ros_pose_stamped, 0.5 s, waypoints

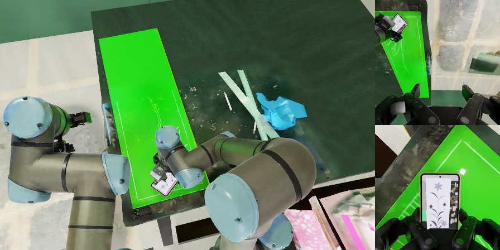R 323 17 10, 0 0 -100, 77 64 0, 81. L 372 290 424, 49 2 -87, -2 100 1, 87. Camera -148 94 1180, 50 -14 -86, -26 -97 1
right_pose: {position: {x: 0.3230, y: 0.0170, z: 0.0102}, orientation: {x: 0.425, y: 0.905, z: 0.001, w: 0.002}}
right_gripper: {position: 0.0810}
left_pose: {position: {x: 0.3718, y: 0.2898, z: 0.4240}, orientation: {x: -0.007, y: 0.967, z: 0.009, w: 0.254}}
left_gripper: {position: 0.0872}

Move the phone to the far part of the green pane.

right_pose: {position: {x: 0.3235, y: 0.0170, z: 0.0536}, orientation: {x: 0.428, y: 0.904, z: 0.001, w: 0.002}}
right_gripper: {position: 0.0772}
